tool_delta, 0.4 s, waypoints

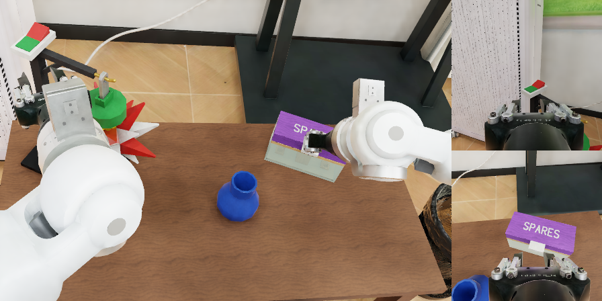R 293 706 576, 0 82 57, 100 -1 0, 36. L -185 516 501, -42 32 85, 89 0 45, 36. Camera 1130, 13 79 60, 99 -16 0

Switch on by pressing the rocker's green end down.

done
